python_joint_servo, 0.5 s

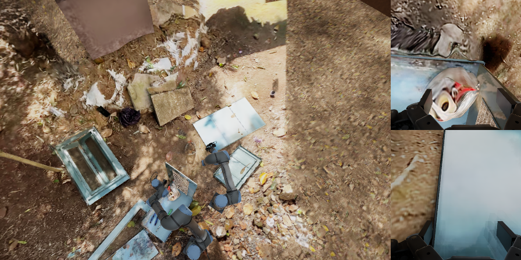R joints -134 -172 -87 30 92 -19, 448 -858 9, 49 -44 -75, -48 -86 19, 87. L joints -105 -132 -88 -54 83 -20, 596 -80 262, -11 -10 -99, 9 -99 9, 87. Camera 129 15 2518, 22 -35 -91, -85 -53 0
right.servo_j([-2.343, -3.007, -1.516, 0.531, 1.601, -0.337])
right.gripper.move(0.087)
left.servo_j([-1.831, -2.308, -1.538, -0.950, 1.451, -0.356])
left.gripper.move(0.087)

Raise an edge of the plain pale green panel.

right.servo_j([-2.407, -3.023, -1.460, 0.492, 1.657, -0.400])
left.gripper.move(0.088)
